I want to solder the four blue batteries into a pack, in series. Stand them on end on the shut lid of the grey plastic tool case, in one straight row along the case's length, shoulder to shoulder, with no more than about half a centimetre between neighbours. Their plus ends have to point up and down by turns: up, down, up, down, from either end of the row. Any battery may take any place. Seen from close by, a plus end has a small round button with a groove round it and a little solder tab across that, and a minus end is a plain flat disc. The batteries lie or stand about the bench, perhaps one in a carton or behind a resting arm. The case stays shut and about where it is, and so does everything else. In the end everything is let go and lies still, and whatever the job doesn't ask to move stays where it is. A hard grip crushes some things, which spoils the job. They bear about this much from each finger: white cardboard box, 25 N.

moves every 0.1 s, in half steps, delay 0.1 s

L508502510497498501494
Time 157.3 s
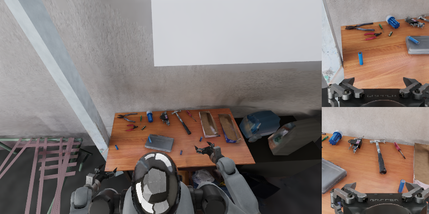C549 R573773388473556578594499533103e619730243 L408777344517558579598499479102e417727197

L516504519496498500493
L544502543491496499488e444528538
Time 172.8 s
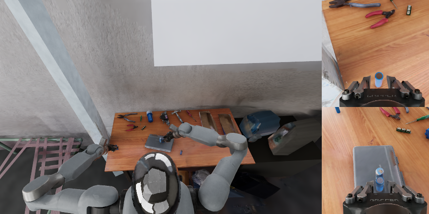C549 R499797407445581518534502594029e607700345 L401806395520581555594500465029e356701280

R503500502 L502502501500500500477
L503502499500500500484
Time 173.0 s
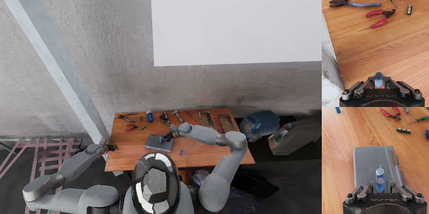C549 R499797407445581518533501594029e606697346 L401806395520581554594500466017e356701280

L503500499500500500484
L503500499500500500484
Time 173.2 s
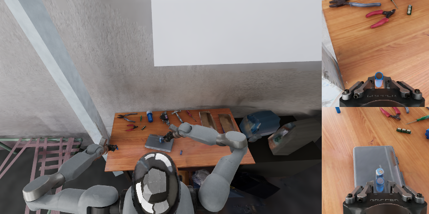C549 R499797407445581518533501594029e606697346 L401806395520581555594500466018e356701280

hold
hold
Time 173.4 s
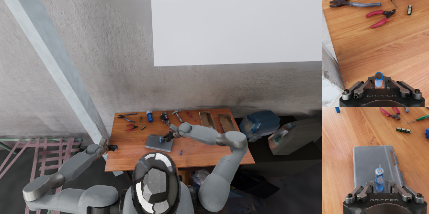C549 R499797408445581519534501594029e606697346 L401806395520581555594500466018e356701280

hold
hold
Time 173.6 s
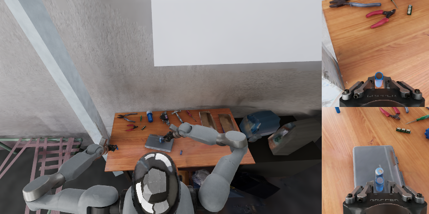C549 R499797408445581519534501594029e606697346 L401806395520581555594500466018e356701280

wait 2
R507490497 L500488500
R513480494 L500476500
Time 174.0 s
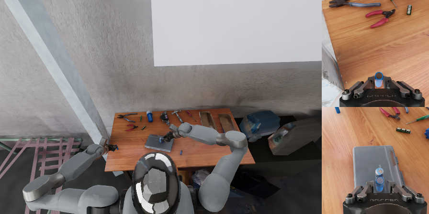C549 R499797407445581519534501594029e606696346 L401806395520582554594500466018e356701280

R537462485502506501500 L519448507502510501490
R554450477503512502500e559466449 L538430514502518501490
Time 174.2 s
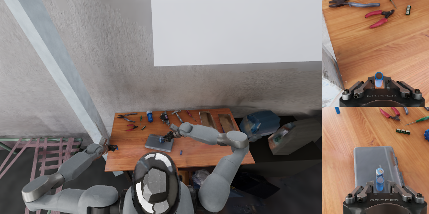C549 R501795407445581519534501594029e608695344 L402804394521582553593500464018e356700280

R573462461509524508500e582480416 L574430522503528499490
R581484444512532512500 L594442522503534499490
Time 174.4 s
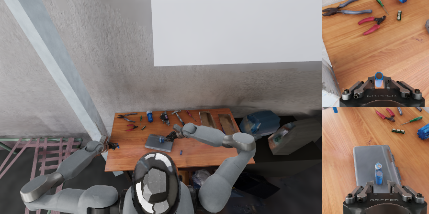C549 R507789405445580525540499592029e615692338 L407797396524582552590500457018e356700281

R585508426508538514506 L610460523501540498490
R576514425509540515506 L608472526501542498490
